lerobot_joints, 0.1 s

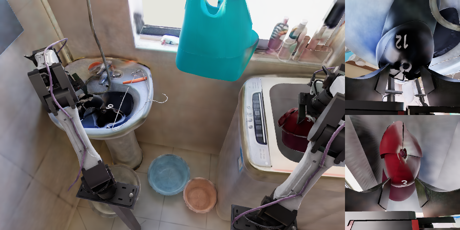R joints -22 117 96 -53 -4 -21, 394 -431 566, 28 -3 -96, -1 -100 3, 61. L joints 41 137 119 -70 8 -9, 352 537 527, 12 -7 -99, 76 -64 14, 75. Camera -200 -7 1288, 58 12 -80, 19 -98 0
{"right_j1.pos": -22.0, "right_j2.pos": 117.5, "right_j3.pos": 96.5, "right_j4.pos": -53.3, "right_j5.pos": -4.0, "right_j6.pos": -21.4, "right_grip.pos": 70, "left_j1.pos": 40.9, "left_j2.pos": 137.4, "left_j3.pos": 119.3, "left_j4.pos": -69.6, "left_j5.pos": 7.9, "left_j6.pos": -9.1, "left_grip.pos": 86}

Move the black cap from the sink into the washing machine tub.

{"right_j1.pos": -22.1, "right_j2.pos": 119.6, "right_j3.pos": 88.9, "right_j4.pos": -42.6, "right_j5.pos": -3.6, "right_j6.pos": -21.6, "right_grip.pos": 24, "left_j1.pos": 40.5, "left_j2.pos": 139.1, "left_j3.pos": 117.5, "left_j4.pos": -64.4, "left_j5.pos": 8.4, "left_j6.pos": -9.5, "left_grip.pos": 87}
